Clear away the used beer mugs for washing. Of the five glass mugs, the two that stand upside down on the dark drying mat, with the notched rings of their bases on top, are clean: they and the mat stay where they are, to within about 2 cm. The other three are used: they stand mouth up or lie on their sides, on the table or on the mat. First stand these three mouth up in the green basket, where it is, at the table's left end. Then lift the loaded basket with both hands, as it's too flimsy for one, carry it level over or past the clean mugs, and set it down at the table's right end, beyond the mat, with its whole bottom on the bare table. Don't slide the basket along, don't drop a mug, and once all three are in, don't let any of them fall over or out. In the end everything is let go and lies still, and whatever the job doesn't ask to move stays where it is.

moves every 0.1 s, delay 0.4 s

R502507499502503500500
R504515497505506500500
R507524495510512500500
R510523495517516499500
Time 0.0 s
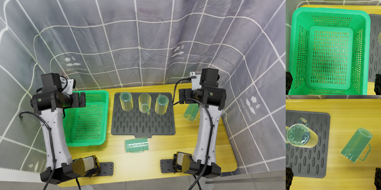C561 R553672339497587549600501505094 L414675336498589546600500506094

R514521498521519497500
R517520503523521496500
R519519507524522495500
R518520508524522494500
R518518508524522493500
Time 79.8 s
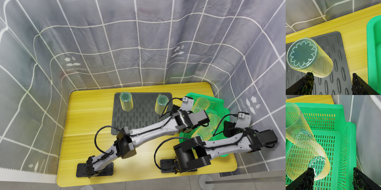C561 R606700314511568572598506480046 L543700338500563578596522482045

R501501500 L502508500
L501507500
L501507500
L501504500
hold
hold
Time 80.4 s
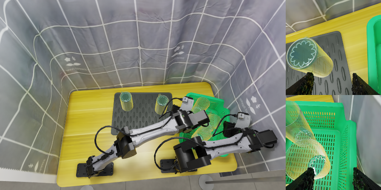C561 R606701314510569572598506480046 L543700338500563577596523482045

hold
L500498500
L500498500
L500498500
L499498500
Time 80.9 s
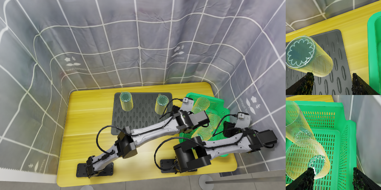C561 R606701314511569572598506480046 L543702338499564577595524481045

L499498500
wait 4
L499498500
L499497500
L500497500
L500497500
L500497500
L500497501
L500497501
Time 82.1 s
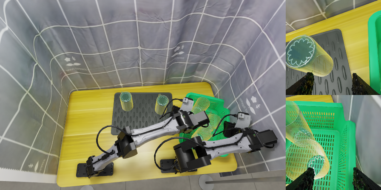C561 R607701314511569572598505480046 L543703338499564577595524481045

L500497500
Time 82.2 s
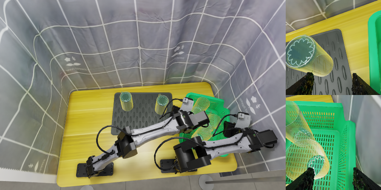C561 R607701314511569572598505480046 L543703338499564577595524481045

done
